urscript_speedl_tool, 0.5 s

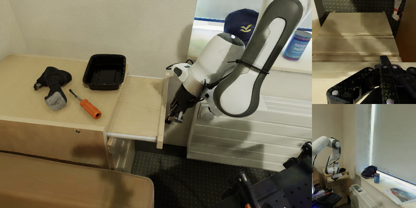R 73 525 500, -37 93 4, -10 1 -99, 0. Camera 483, 4 67 74, 100 -5 0

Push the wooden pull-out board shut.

speedl(in_tool([-0.128, 0.001, 0.047, 0.00, 0.00, 0.00]), a=5)
rq_move(254)
